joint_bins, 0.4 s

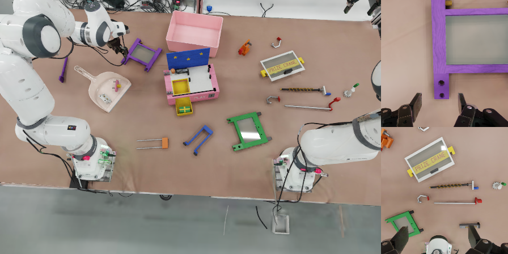R joints -2 -1 -7 -87 1 77 -7, 493 -602 492, -18 2 -98, -2 -100 -2, 84. L joints -1 22 -6 -125 2 153 18, 578 460 73, 8 -3 -100, -42 -91 -1, 53. Camera -207 10 1090, 32 1 -95, 5 -100 1

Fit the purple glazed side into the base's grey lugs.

128 128 128 128 128 128 128 255 126 141 130 132 130 137 127 163
